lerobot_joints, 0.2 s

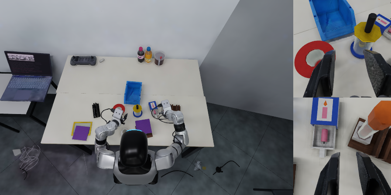R joints -48 -45 3 -2 65 92 -14, 348 -181 91, 51 18 -84, 33 -95 0, 22. L joints -31 23 13 -44 -73 92 33, 310 90 147, 80 -36 -48, -42 -91 -1, 36. Camera -102 -35 1129, 48 -2 -88, 0 -100 2
{"right_j1.pos": -47.5, "right_j2.pos": -45.1, "right_j3.pos": 3.1, "right_j4.pos": -2.2, "right_j5.pos": 64.7, "right_j6.pos": 91.6, "right_j7.pos": -14.4, "right_grip.pos": 26, "left_j1.pos": -30.6, "left_j2.pos": 23.1, "left_j3.pos": 12.6, "left_j4.pos": -43.8, "left_j5.pos": -73.0, "left_j6.pos": 92.0, "left_j7.pos": 33.3, "left_grip.pos": 44}

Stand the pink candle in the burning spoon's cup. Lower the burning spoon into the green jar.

{"right_j1.pos": -64.7, "right_j2.pos": -43.0, "right_j3.pos": 15.8, "right_j4.pos": 21.9, "right_j5.pos": 75.7, "right_j6.pos": 91.8, "right_j7.pos": -25.1, "right_grip.pos": 27, "left_j1.pos": -37.7, "left_j2.pos": 19.4, "left_j3.pos": 2.7, "left_j4.pos": -35.8, "left_j5.pos": -70.1, "left_j6.pos": 89.8, "left_j7.pos": 36.8, "left_grip.pos": 44}
